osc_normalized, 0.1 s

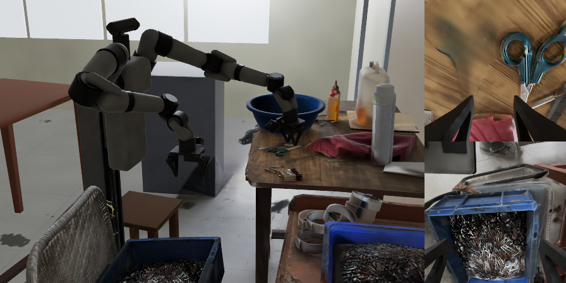R 314 -181 40, 4 0 -100, 100 1 4, 89. L 588 207 59, 9 11 -99, -76 64 1, 40. Camera 891 -1605 719, -31 89 -34, 94 33 0

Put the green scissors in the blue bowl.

[0.000, 0.000, 0.000, 0.000, 0.000, 0.000, -0.99, -0.021, 0.073, -0.015, 0.001, -0.002, -0.020, 0.12]
